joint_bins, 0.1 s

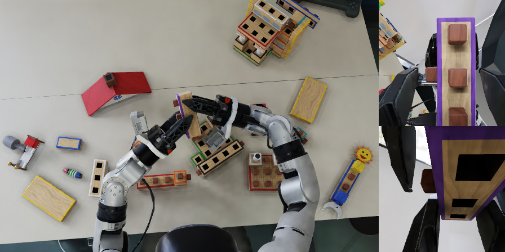R joints -58 -39 28 31 -72 -48 -39, 357 -4 245, 24 94 25, -54 -9 84, 31. L joints -26 18 -3 -12 -94 36 -4, 332 -3 223, 57 -76 30, -55 -9 83, 62. Camera 69 12 950, 31 -2 -95, -8 -100 0

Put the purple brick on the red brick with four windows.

128 128 128 128 128 128 128 54 128 128 128 128 128 128 128 89
